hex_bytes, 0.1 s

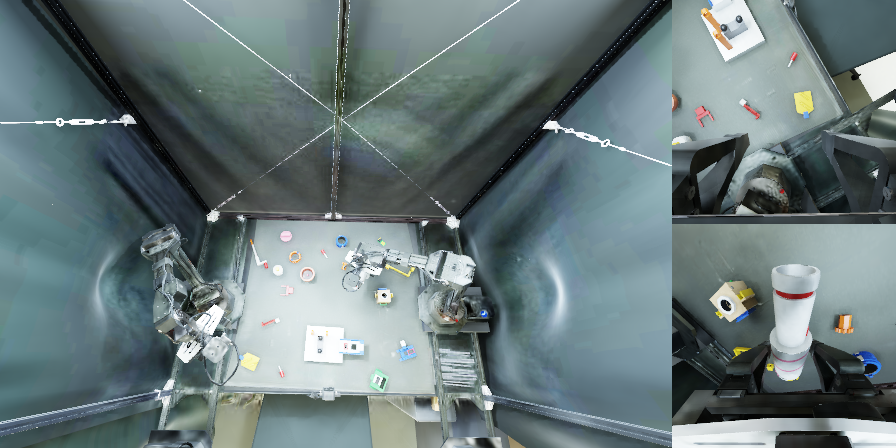R 164 1159 339, 17 98 -9, -84 19 51, 52. L -316 918 53, 29 95 -14, -52 3 -85, 64. Camera 1252, 3 90 43, 100 -3 0

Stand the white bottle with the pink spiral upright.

88B8007F18658BD7B3583800800800800800800000
